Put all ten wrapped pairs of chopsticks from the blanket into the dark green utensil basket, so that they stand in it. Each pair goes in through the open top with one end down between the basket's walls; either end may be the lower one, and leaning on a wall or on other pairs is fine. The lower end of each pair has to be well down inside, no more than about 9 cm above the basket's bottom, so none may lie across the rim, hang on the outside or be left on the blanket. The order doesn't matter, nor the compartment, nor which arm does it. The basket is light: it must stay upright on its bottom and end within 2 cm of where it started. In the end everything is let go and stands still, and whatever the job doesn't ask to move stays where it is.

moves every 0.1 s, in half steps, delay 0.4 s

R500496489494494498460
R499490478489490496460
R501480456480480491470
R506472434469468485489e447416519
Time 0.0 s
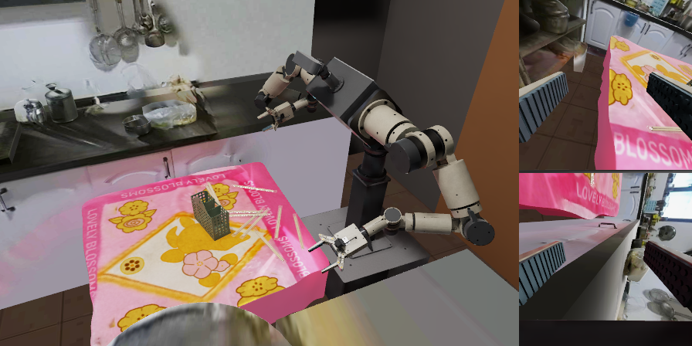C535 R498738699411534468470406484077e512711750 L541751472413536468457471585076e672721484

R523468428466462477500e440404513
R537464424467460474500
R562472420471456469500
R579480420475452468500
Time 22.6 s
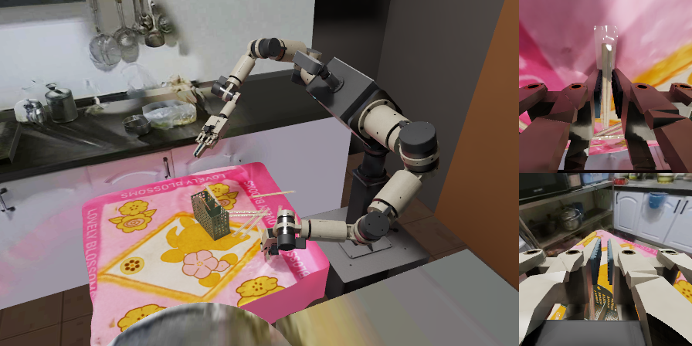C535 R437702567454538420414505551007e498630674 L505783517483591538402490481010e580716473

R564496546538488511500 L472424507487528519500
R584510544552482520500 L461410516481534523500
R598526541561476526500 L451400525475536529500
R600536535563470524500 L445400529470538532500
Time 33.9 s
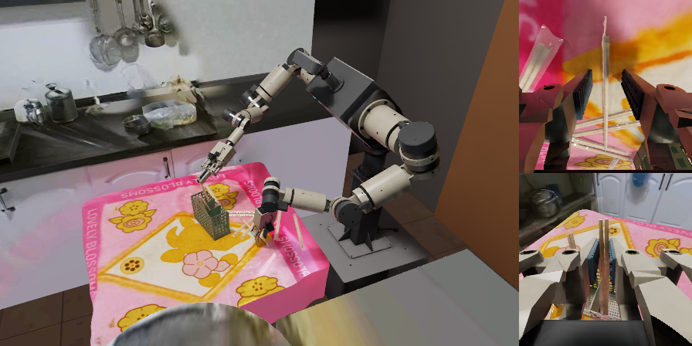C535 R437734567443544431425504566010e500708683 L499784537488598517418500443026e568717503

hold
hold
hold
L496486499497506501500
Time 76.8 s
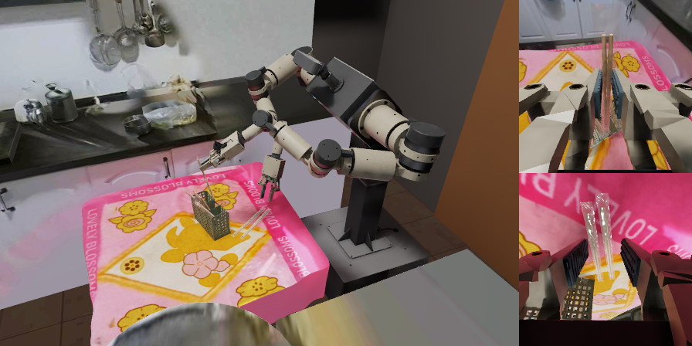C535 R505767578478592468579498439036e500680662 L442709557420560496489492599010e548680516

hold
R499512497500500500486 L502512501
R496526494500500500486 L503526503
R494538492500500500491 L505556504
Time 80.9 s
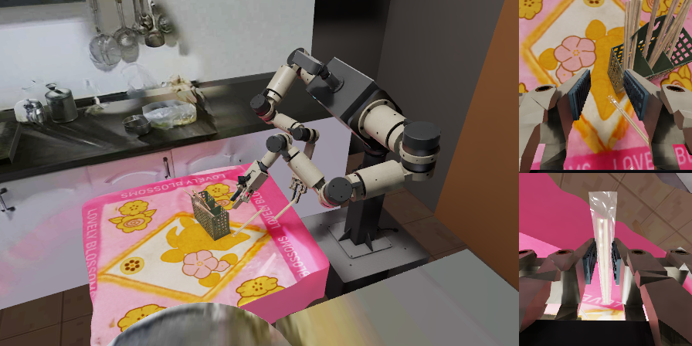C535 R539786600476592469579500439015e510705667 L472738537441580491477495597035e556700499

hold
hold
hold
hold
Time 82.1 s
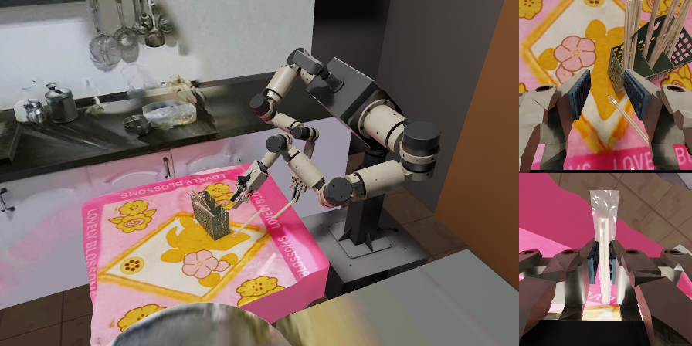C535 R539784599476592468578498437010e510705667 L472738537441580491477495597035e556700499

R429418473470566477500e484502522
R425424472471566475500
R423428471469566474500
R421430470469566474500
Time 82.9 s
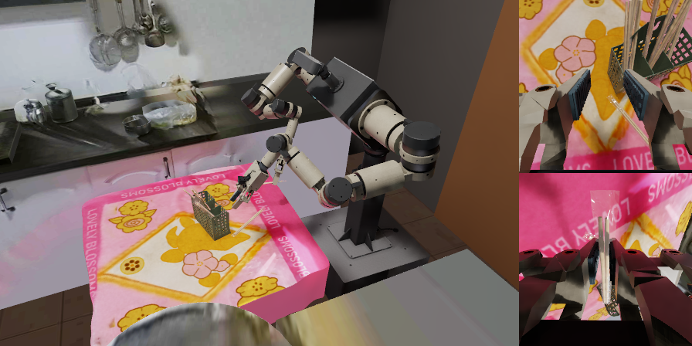C535 R513751588470584455495452413010e503703674 L472738537441580491477495597035e556700499

R416440473464562468500e496490492
R412442473464562470500
R412444473463560468500
R411446475463558468500
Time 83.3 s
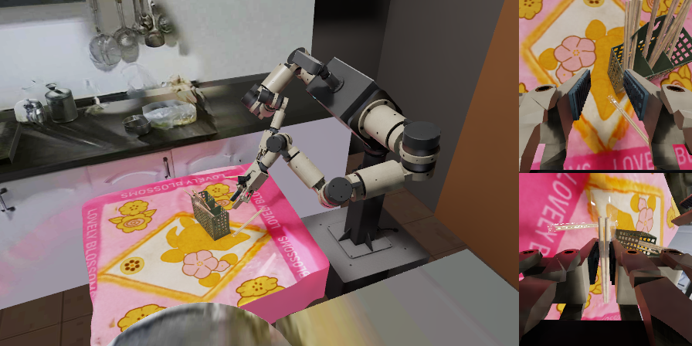C535 R494736582465579450444440443010e503703674 L472738537441580491477495597035e556700499

R407448476461558467500
R407450476459556466500
R404454477459554466500
R400456477458554468500e495470479
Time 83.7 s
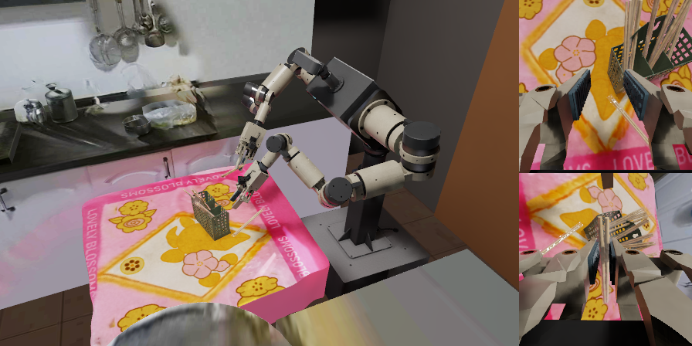C535 R474723576459574446414449496010e503702670 L472738537441580491477495597035e556700499

R407466482462544474500e489472490
R412474490467536480500
R440488496479522486500
R466498499489510494500
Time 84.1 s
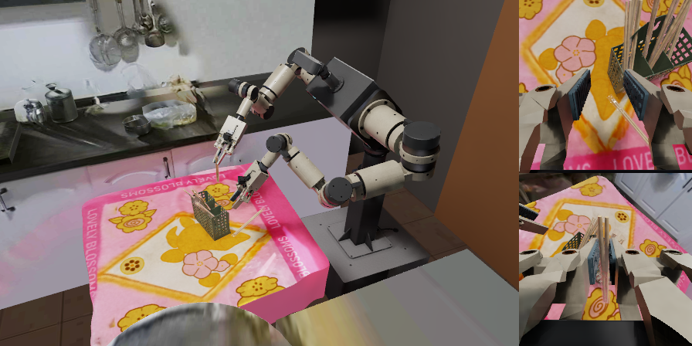C535 R452712570453567443414479547010e505698664 L472738537441580491477495597035e556700499

R483500500494506498500
hold
Re494498506
Re494498506
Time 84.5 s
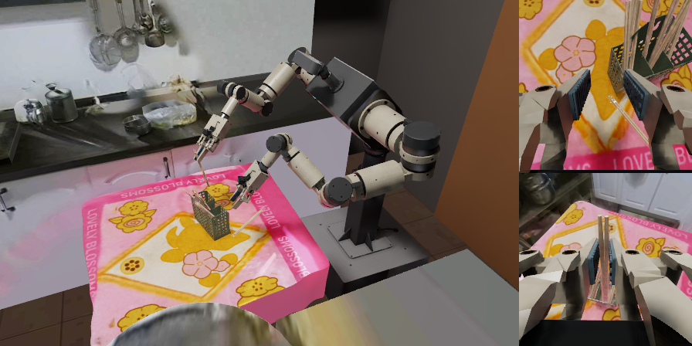C535 R436707568448561441426502567010e504694662 L472738537441580491477495597035e556700499

hold
hold
hold
hold
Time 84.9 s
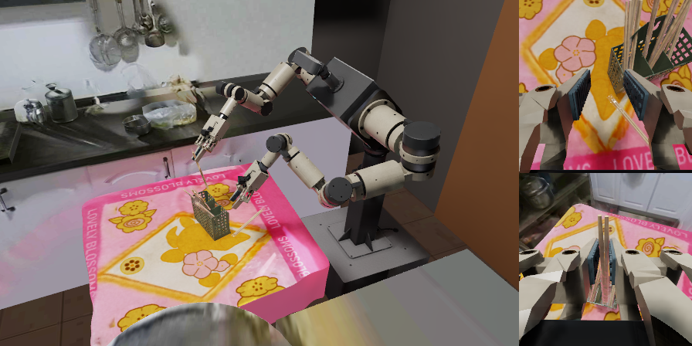C535 R435708568447561441427504569010e503694663 L472738537441580491477495597035e556700499

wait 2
R498512499
R495526496
R498558499
R505584504
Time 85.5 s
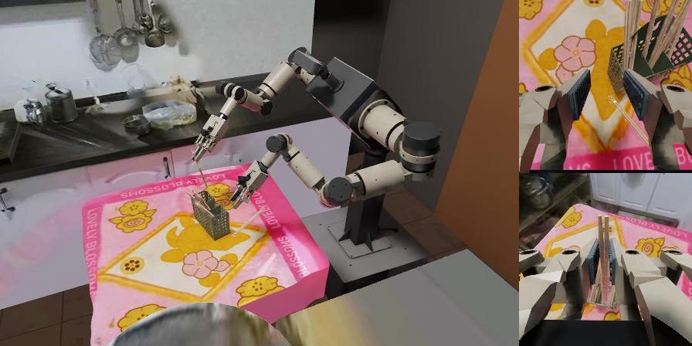C535 R435708568447561441427504569010e503694663 L472738537441580491477495597035e556700499

R509594505
R509592505e511544529
R508576507e506532525
R506560506
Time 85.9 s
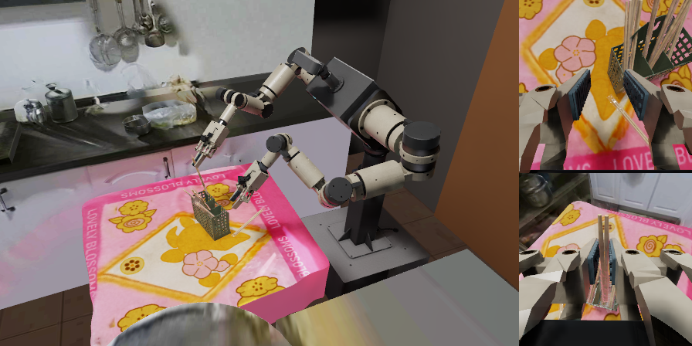C535 R434717568447561441427504569010e505698665 L472738537441580491477495597035e556700499

R504540501
R502524501
R501512503500498500513
R501506503500498500513
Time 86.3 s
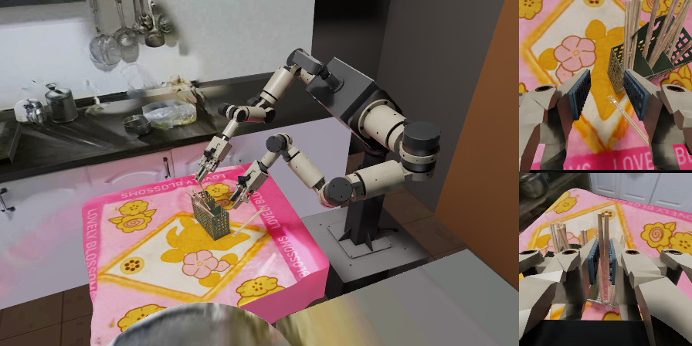C535 R435734569447561441427504569010e507707669 L472738537441580491477495597035e556700499

R506492506503496503509
R514480509504492506500
R531474515514472515500
R548470521526454524500
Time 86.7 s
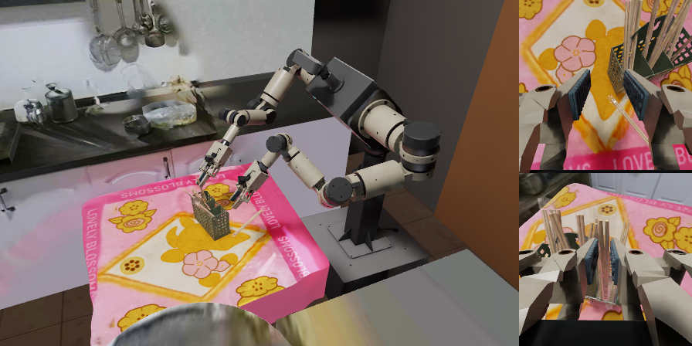C535 R436739569448561440427504568017e508709671 L472738537441580491477495597035e556700499

R555482517533444533515
R560496510535436538515
R559506508535434538509
R555514507533432539500
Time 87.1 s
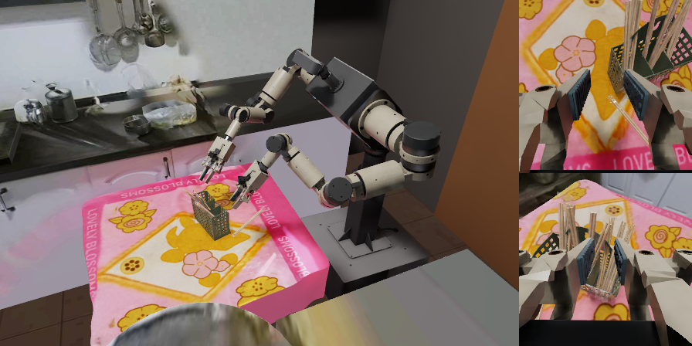C535 R442734572452562437417492555022e505709676 L472738537441580491477495597035e556700499

R556520503531432538500
R556522503528432540500
R557526501527432539500e478466514
R555530500525432538500e481466506
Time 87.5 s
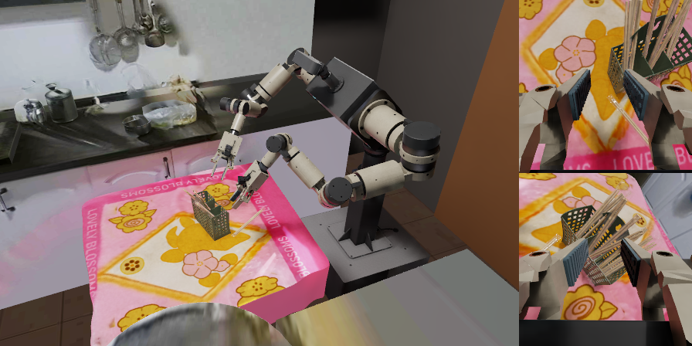C535 R456734574467567434410457502036e498705683 L472738537441580491477495597035e556700499

R552532502524430540500
R554536502522430540500
R554538502520430539500
R554540502520430539500
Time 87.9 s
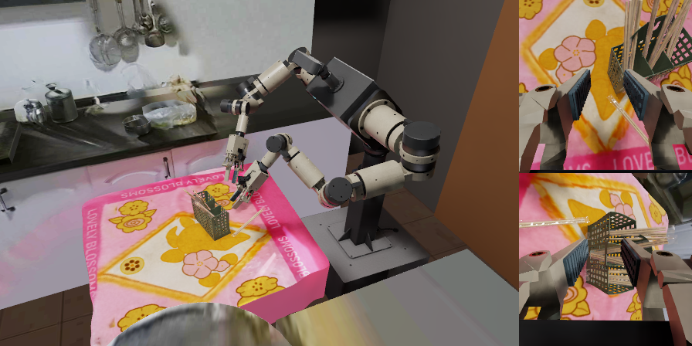C535 R469739574481574435441439448036e493699686 L472738537441580491477495597035e556700499

R556544505520430539500
R556546505520428539500e500474475
R554552508524430540500e504470465
R550556515527432543500
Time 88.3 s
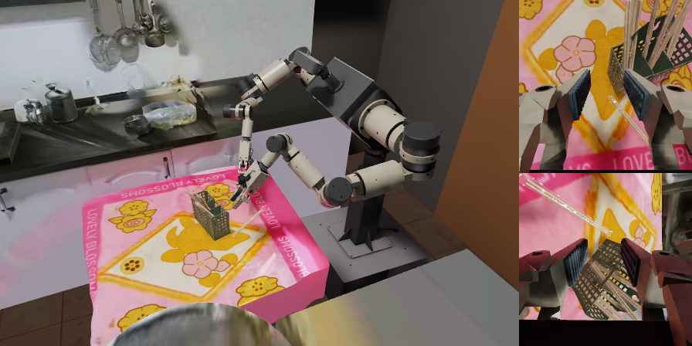C535 R480747574490580440492439421036e492695685 L472738537441580491477495597035e556700499

R541552521532448543500
R534550525532464541500
R521534518524480528500
R510518514516494516500
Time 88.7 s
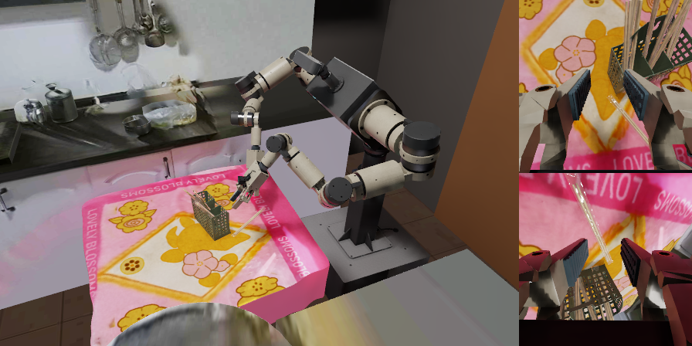C535 R493759576495588453559465428036e493690678 L472738537441580491477495597035e556700499

R504508506506498508500
hold
hold
hold
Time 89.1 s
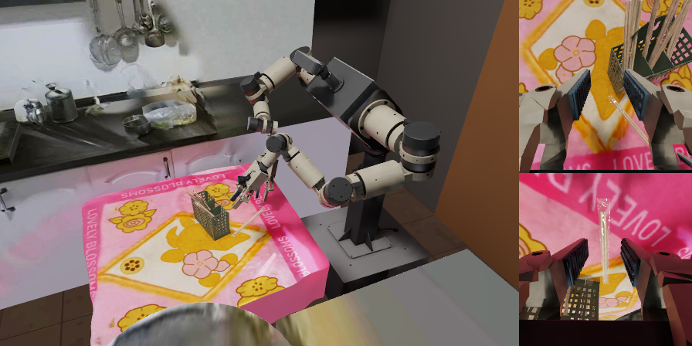C535 R499768581480593470580497440036e498688668 L472738537441580491477495597035e556700499

R498514495
R494528492
R493542489
R490550486
R494544487
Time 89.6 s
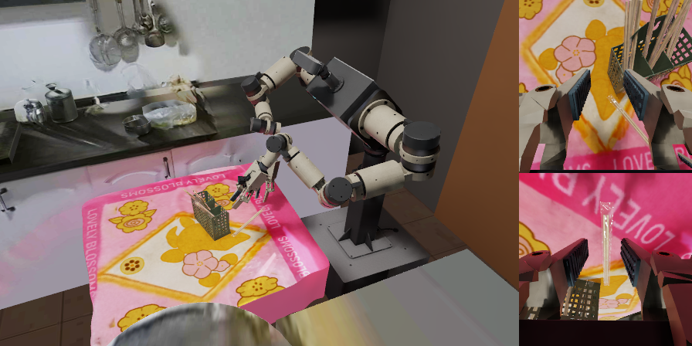C535 R499769582478593471580500440036e499687666 L472738537441580491477495597035e556700499

R495538490501502498500
R496526494
R498516495
R499508497500500500473
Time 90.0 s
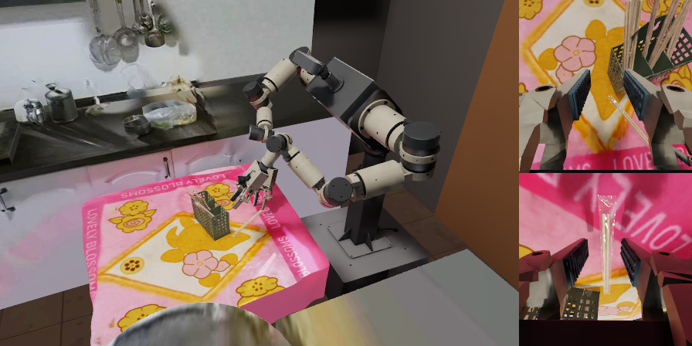C535 R497779579478593471580500440036e503692664 L472738537441580491477495597035e556700499

R500504500500500500473
R500502500500500500483
hold
hold
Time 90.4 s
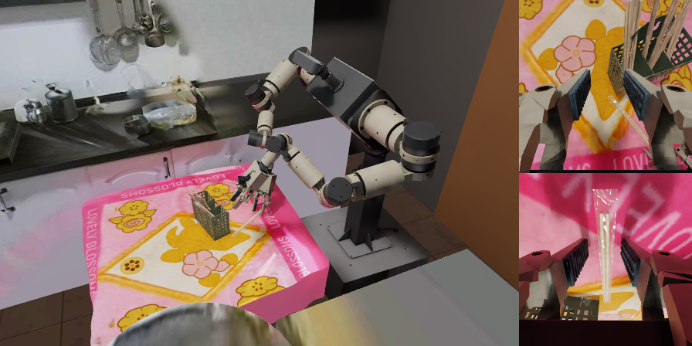C535 R496784577479593471580500440031e506694662 L472738537441580491477495597035e556700499

hold
R509500503
R517500506
R536498517500502500500
R555498526500504500500
R566500530500504500500
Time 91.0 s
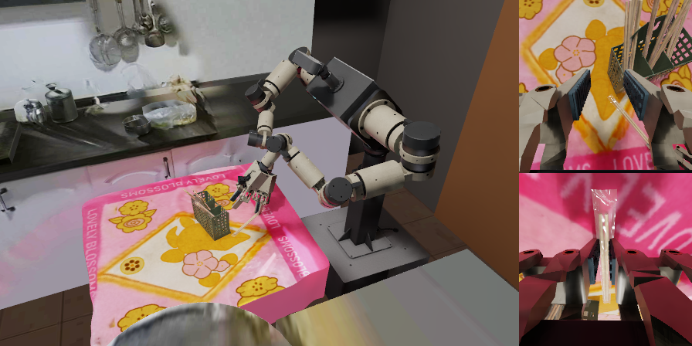C535 R497784577479593471580500440010e506694663 L472738537441580491477495597035e556700499

R574500537500504500500
R575500539
R575500539500502500500
R576500542
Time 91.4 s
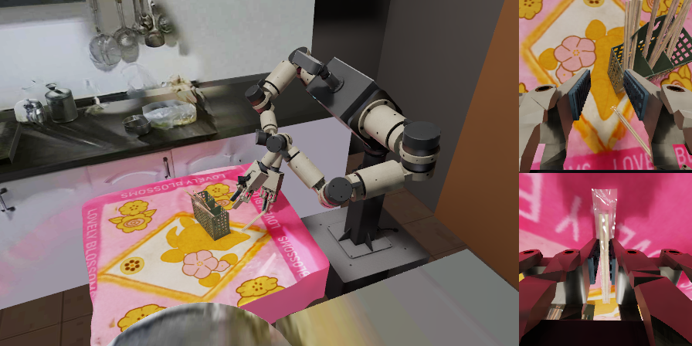C535 R506784582478593472578500438010e505696664 L472738537441580491477495597035e556700499

R576500544
R565502538
R558502533e520530503
R541500523e520528505
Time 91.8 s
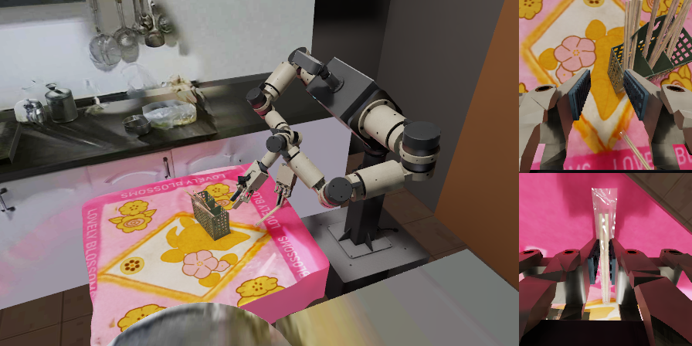C535 R523784591477593472577500436010e506699666 L472738537441580491477495597035e556700499

R525502513
R511502506500500500507
R502502501499500502507
R500510500499500502505
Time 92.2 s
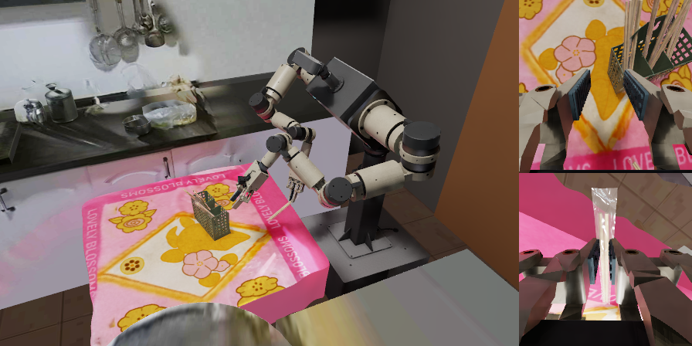C535 R536784599477593472577500436010e509704666 L472738537441580491477495597035e556700499

R500516500e511522512
R500510500e509520512
R502504501
R500500500501500498493
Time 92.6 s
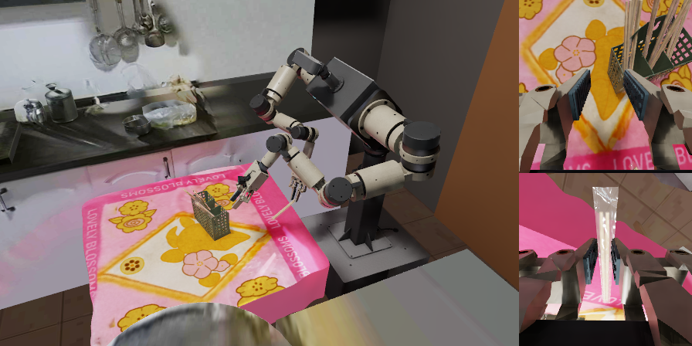C535 R539784600476593472577500436015e511706666 L472738537441580491477495597035e556700499

R500500500500500500493
hold
hold
hold
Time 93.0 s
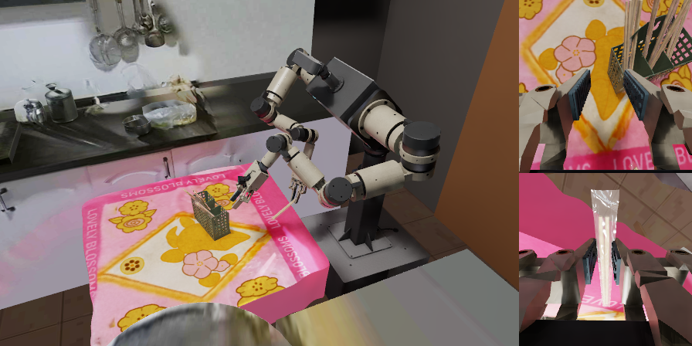C535 R539786600477593472577500436014e512708667 L472738537441580491477495597035e556700499

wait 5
R499486497497506497500
R495472496496510492500
R483448488492524487500
R471424481484538484500
R454414475478548479500
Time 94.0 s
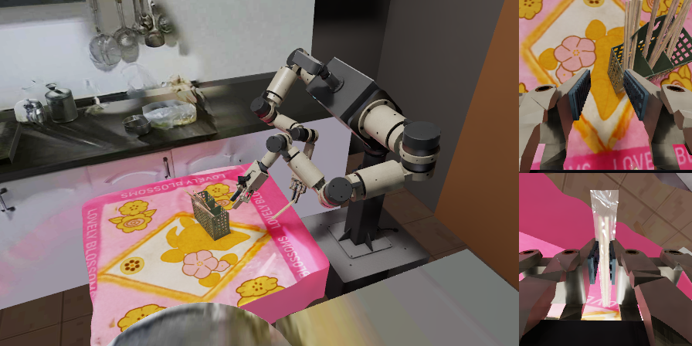C535 R539786600476593472577500436010e512708667 L472738537441580491477495597035e556700499

R440410471475558474500
R430412469475562474500
R427418468473564474500
R426424470473564474500
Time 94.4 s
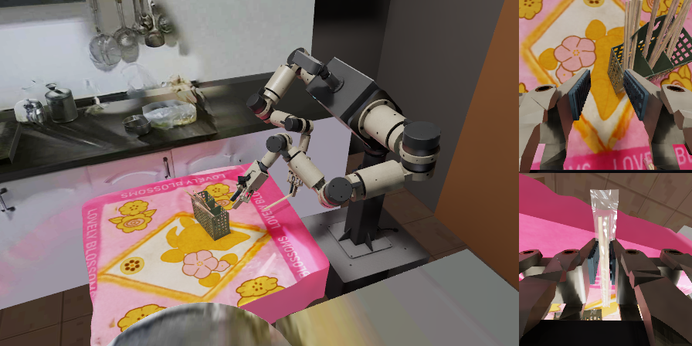C535 R534772597480593468559485420010e508705670 L472738537441580491477495597035e556700499

R423428471473564474500
R420430470472564471500
R420434470471562469500
R417436471469560468500e487492508
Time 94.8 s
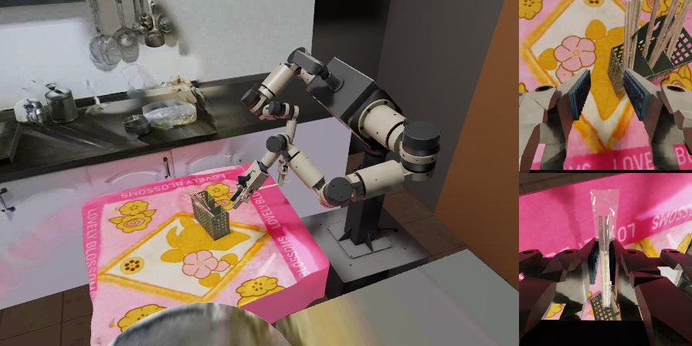C535 R519753590481589459509460409010e503704674 L472738537441580491477495597035e556700499

R414438472469562468500e489488502
R410440473471560467500
R411442471470558466500
R410444473468558465500
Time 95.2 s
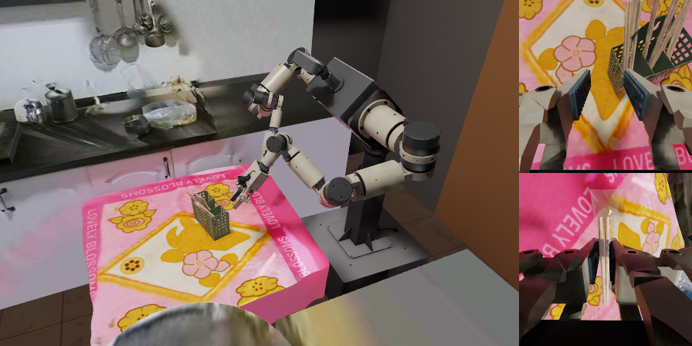C535 R501738583479583449456445429010e501703676 L472738537441580491477495597035e556700499

R410446473466556465500
R407450474466556465500
R405452475465556462500e500484483
R400456476464552464500e497480484
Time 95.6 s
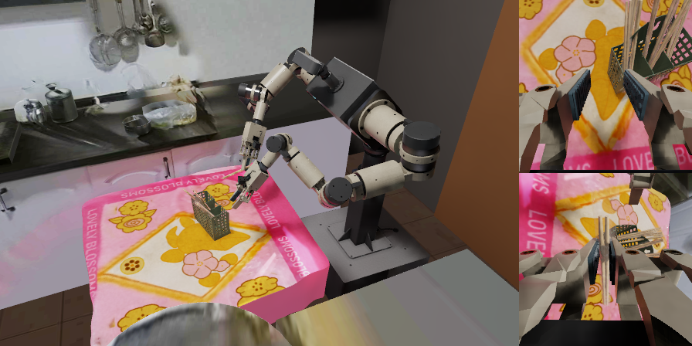C535 R481724576474576441417450473010e500702675 L472738537441580491477495597035e556700499

R395460478465552467500
R404470483468546472500
R414478487473538480500
R441492494483526488500
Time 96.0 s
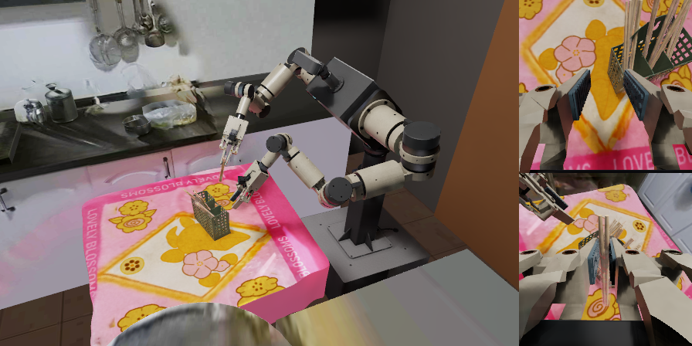C535 R462714571467568434406473518010e501700671 L472738537441580491477495597035e556700499

R466498499491514497500
R485500501496506499500
Re494496506
hold
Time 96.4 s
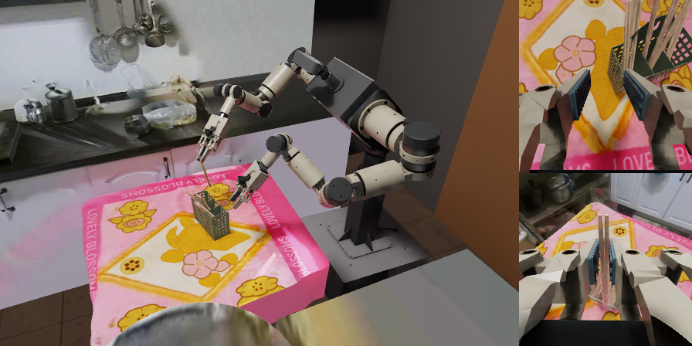C535 R439707567456559432417503556010e502697666 L472738537441580491477495597035e556700499

hold
hold
hold
R497514497
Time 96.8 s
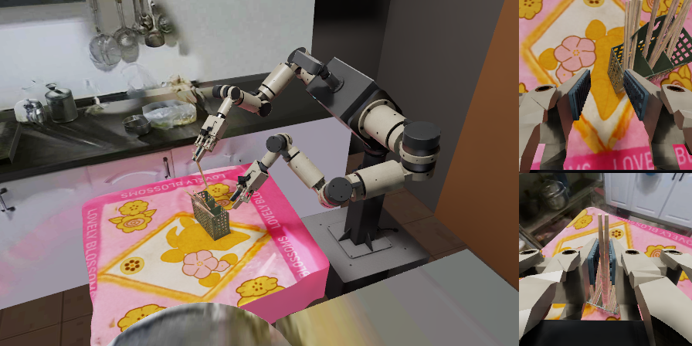C535 R436707567454557432420505559010e502697666 L472738537441580491477495597035e556700499

R496528494
R501558498
R506584502
R509592505
R509592505
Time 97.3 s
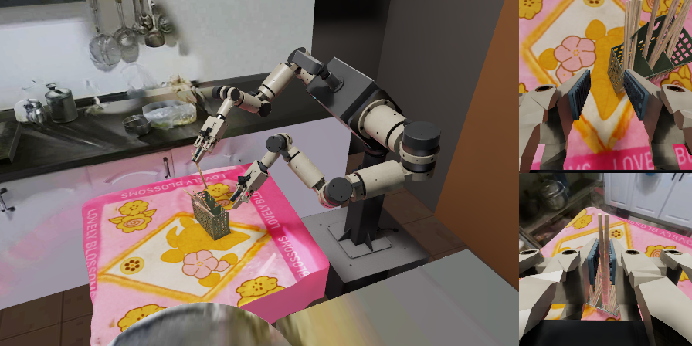C535 R435709566454557432420505560010e503698666 L472738537441580491477495597035e556700499

R509576505
R507560505
R503540503e501512515
R504524501e498506512
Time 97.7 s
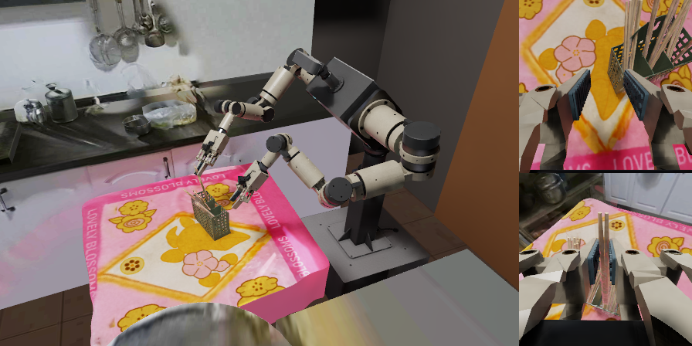C535 R436726567453557432420505560010e506706669 L472738537441580491477495597035e556700499

R502512501500500500513
R502506501500500500513
R504494506500500500509
R508484513
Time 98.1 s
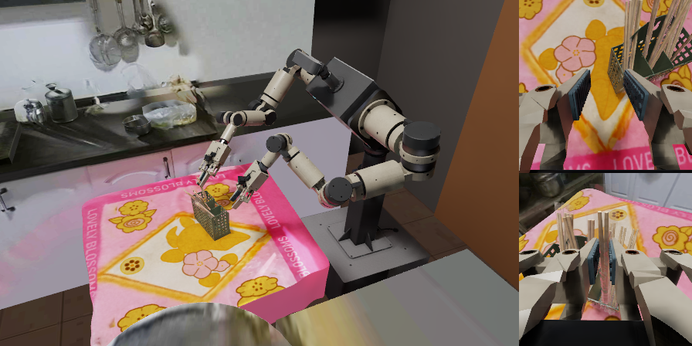C535 R437737567454557432420505560010e509711672 L472738537441580491477495597035e556700499

R524464528
R539446539500498500500
R556452533500494500515
R570464525499492502515
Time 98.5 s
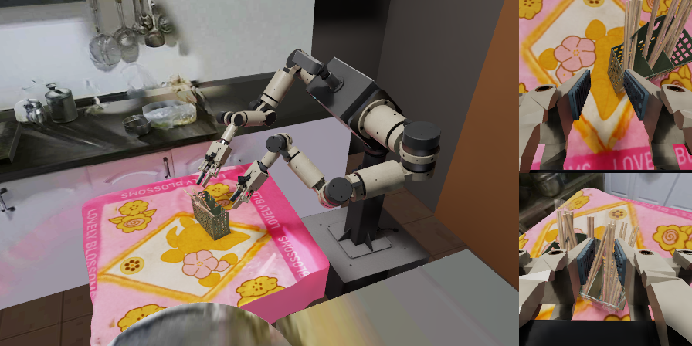C535 R437738568454557432420505560021e509712673 L472738537441580491477495597035e556700499

R555482511499494502509
R537500498
R518502498
R504502499
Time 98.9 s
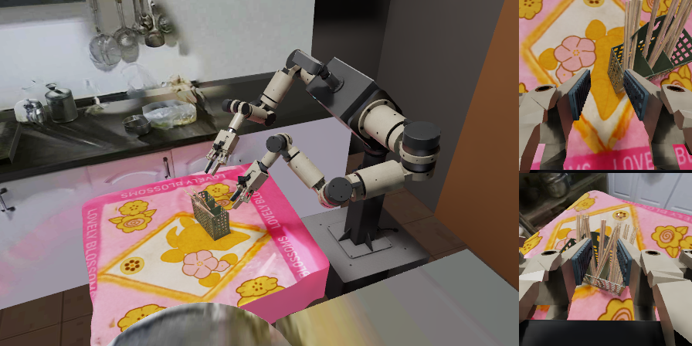C535 R448727575456557431418505557031e509715678 L472738537441580491477495597035e556700499

hold
hold
hold
hold
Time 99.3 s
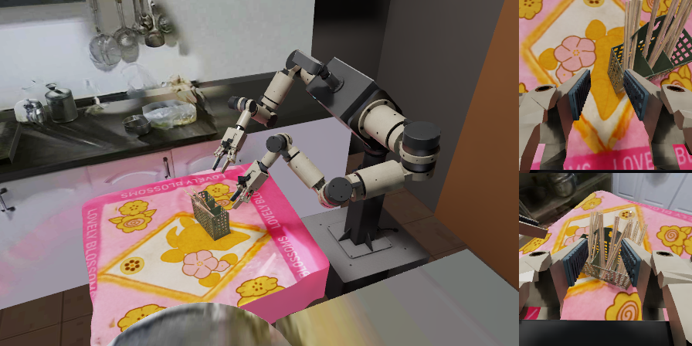C535 R455726576457557430417505556036e511718680 L472738537441580491477495597035e556700499

hold
hold
hold
hold
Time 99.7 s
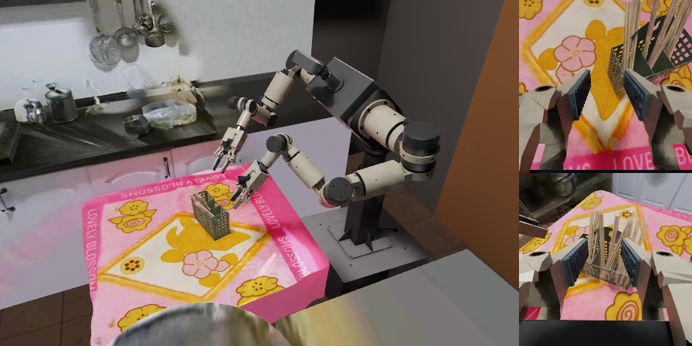C535 R455726576457557430417505556036e511718680 L472738537441580491477495597035e556700499

hold
hold
hold
hold
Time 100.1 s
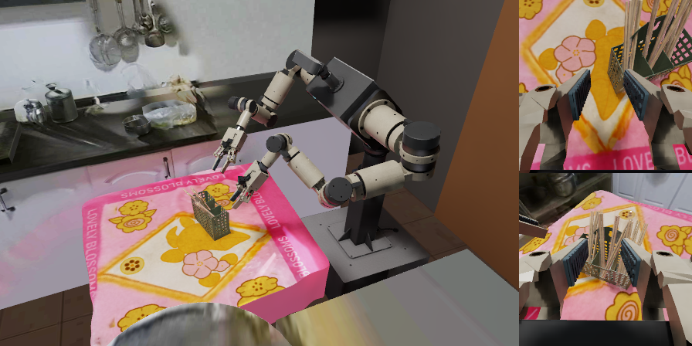C535 R455726576457557430417505556036e511718680 L472738537441580491477495597035e556700499

hold
hold
hold
hold
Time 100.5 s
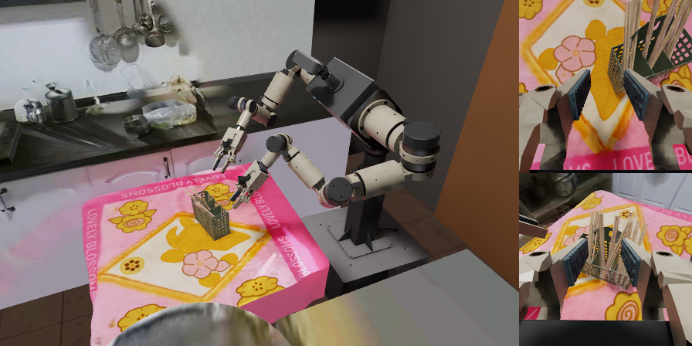C535 R455726576457557430417505556036e511718680 L472738537441580491477495597035e556700499

done
